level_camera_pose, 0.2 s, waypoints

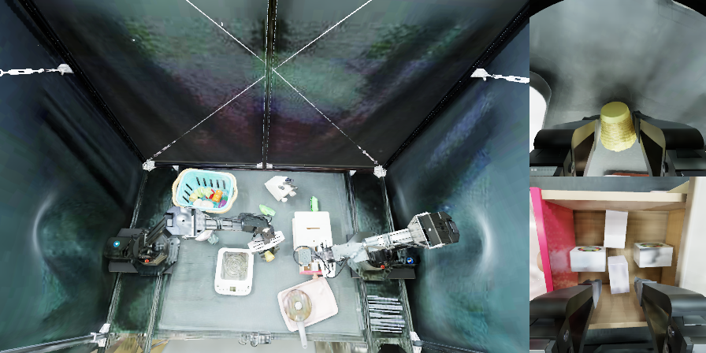R 258 1148 178, -8 99 7, -2 -7 100, 33. L 44 1198 197, 9 94 -32, 92 4 38, 29. Camera 1220, 2 90 44, 100 -2 0
R564787294492599507498493600033 L511799299509594468592504538029

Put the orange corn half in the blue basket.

R562764285495599516446484583038 L498775314511594468592502539000
